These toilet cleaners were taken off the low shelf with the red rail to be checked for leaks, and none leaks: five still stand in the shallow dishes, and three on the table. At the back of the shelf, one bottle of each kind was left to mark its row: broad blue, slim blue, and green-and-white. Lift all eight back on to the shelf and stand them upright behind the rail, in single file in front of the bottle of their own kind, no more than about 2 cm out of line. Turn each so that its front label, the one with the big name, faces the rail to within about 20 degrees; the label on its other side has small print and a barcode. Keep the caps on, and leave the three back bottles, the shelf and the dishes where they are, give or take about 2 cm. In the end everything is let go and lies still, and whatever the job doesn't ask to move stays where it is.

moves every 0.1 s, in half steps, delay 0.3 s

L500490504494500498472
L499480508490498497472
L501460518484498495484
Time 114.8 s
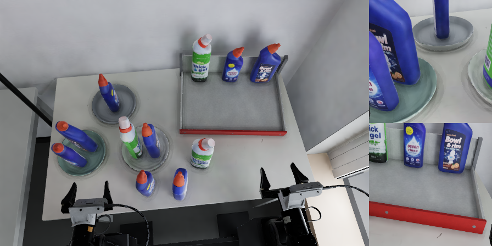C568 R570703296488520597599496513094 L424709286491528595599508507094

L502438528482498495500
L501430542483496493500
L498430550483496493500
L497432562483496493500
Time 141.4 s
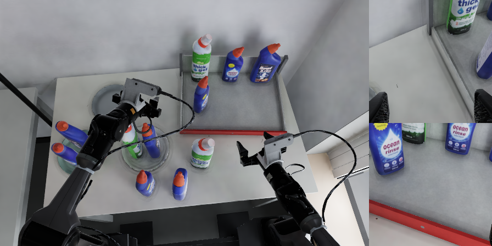C568 R552704321470545584594501533094 L467680347527563573594500465065

R469482564512488505500 L419492487504480498500
R467484564512486505500 L417492487504478498500
R467482564514484505500 L419494489506478500500
R467480566514482505500 L419496489506478500500
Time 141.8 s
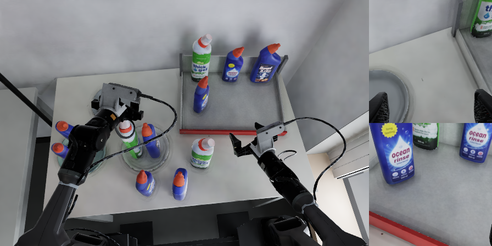C568 R547706328464545582592503539094 L456676343520559578597501474065

R467480566515480507500 L416496491504476498500
R467478564515478507500 L416494493506476498500
R467476560519476508500 L414494495506474498500
R467474560519476508500 L414496495504474498500
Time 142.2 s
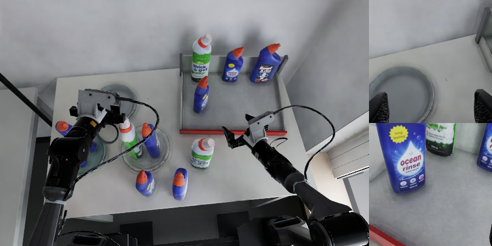C568 R541710337456544578588504547094 L442670338511555583599502485065

R469472558521474510500 L414496495504474498500
R474466552521476512500 L416496495502474498500
R480462545521478512500 L422502498500476498500
R485458537521482510500 L432506500498480496500
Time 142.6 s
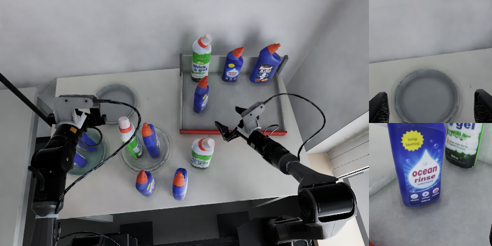C568 R534714346442540571579505561094 L428664334499548587600502500065

R491456533519486508500 L441510505496482496500
R496454530519492508500 L453512510496486496500
R498454528519492508500 L459512513496488496500
R500452526519492510500 L463512515496490496500
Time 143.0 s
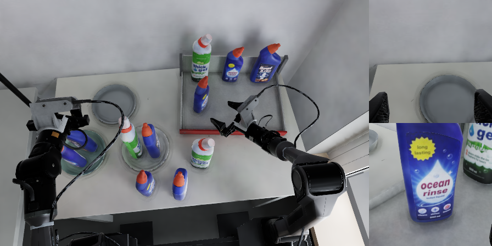C568 R530716351431534564569506572094 L416660330488545589599502513065

R502450526519492508500 L467512515494492496500
R502450524519492508500 L471514516494492498500
R502450524519494508500 L471514516494492498500
R502450524519494508500 L470516518494492496500
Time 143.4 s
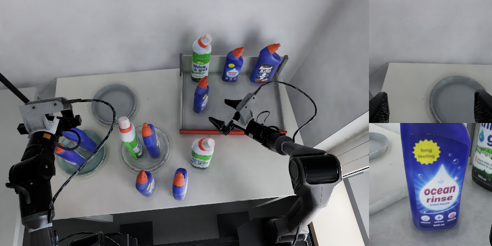C568 R528717353425530559564506577094 L412659328483544588598501518065

R502448524519496508500 L467514515494492496500
R504446520518498505500 L472516518494494496500
R507446519516502503500 L480520520494496496500
R509446517516504503500 L484522523494498496500
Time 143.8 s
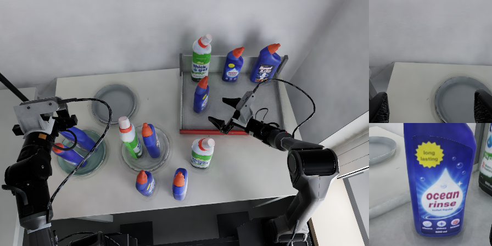C568 R527718354421526555559506581094 L409657327481545587598502521065

R511448519514504503500 L484522523494498496500
R511446519514504503500 L484522523494498496500
R509452515512504503500 L486522523496496496500
R505466508510504503500 L486522521496496496500
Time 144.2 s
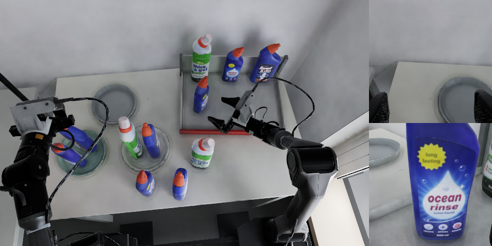C568 R526718354420525554557506582094 L408657327480545587598502522065

R502480504 L491516515
R502490504 L493510509
R502496502 L498504504
hold
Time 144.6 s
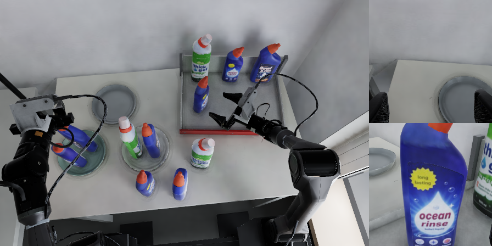C568 R527712356420521556558502582094 L407659329480546586597500523065

hold
hold
hold
hold
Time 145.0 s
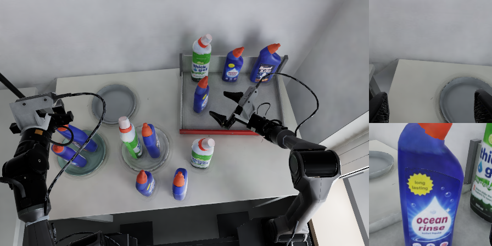C568 R527711357420520557558502581094 L406659330479546586597500524065

R487502509
R476500520
R459500535
R450506542
R459512537
R465514531496500500500
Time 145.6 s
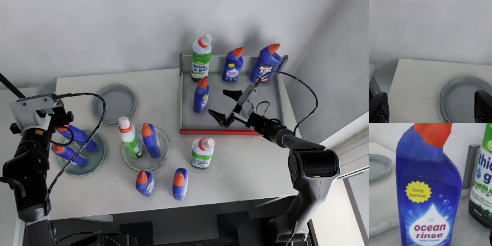C568 R527710358420519557559500581094 L406660330479547586597500524065

R470514528
R472512526
R474510522
R481508516
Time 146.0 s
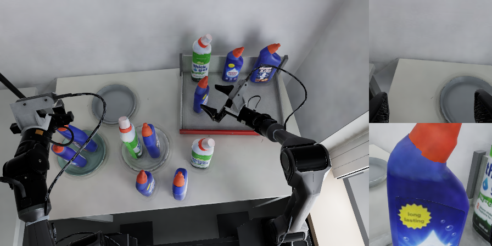C568 R519711364420519557558500582094 L406660330479547586597500524065

R483506515
R485506515
R485506515
R483506515
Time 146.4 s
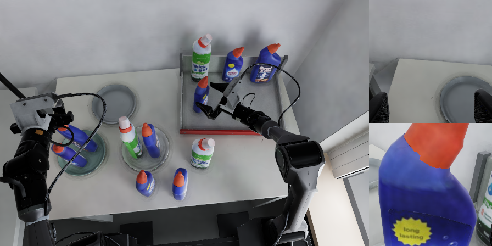C568 R516712366420519556557500582094 L406660330479547586597500524065

R485506513
R489504509
R496502506
R498502506
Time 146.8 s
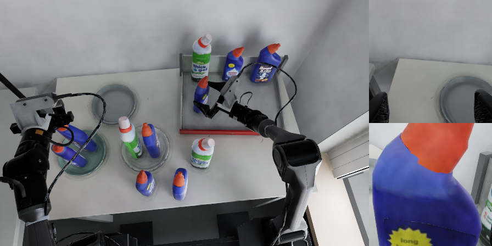C568 R513712368420519556558500582094 L406660330479547586597500524065

R498502506
R498502504
hold
hold
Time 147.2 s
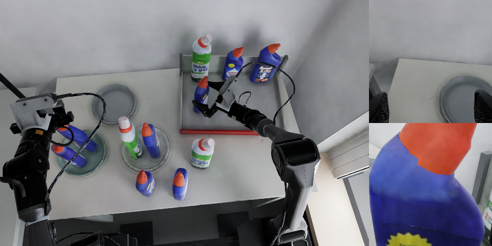C568 R512713369420520557558500582094 L406660330479547586597500524065

hold
hold
R500500500500500500460
R500500500500500500460
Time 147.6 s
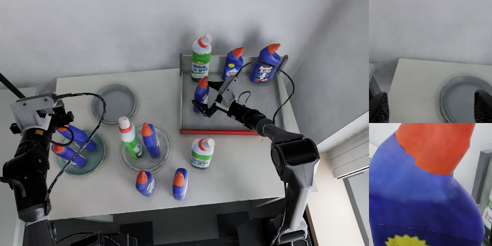C568 R512713369420520557558501581094 L406660330479547586597500524065

R500500500500500500465
R502500500500500500476
R502500500500500500476
R502500500500500500477
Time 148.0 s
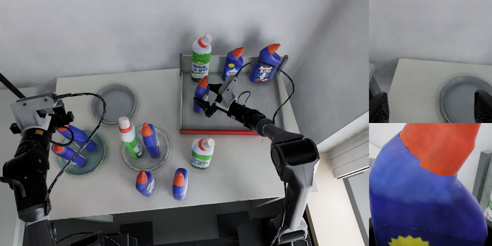C568 R512713369420520557558501581069 L406660330479547586597500524065

R500484500
R500470498
R498450498
R498430496
R496422494506496502490
R492416495510496505490
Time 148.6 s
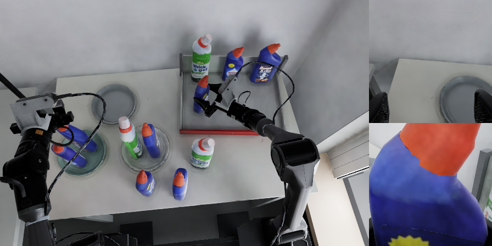C568 R512713369421522557559502581068 L406660330479547586597500524065

R492424495513494507490
R492434497513496507490
R494444498514496505490
R492446497514496505490
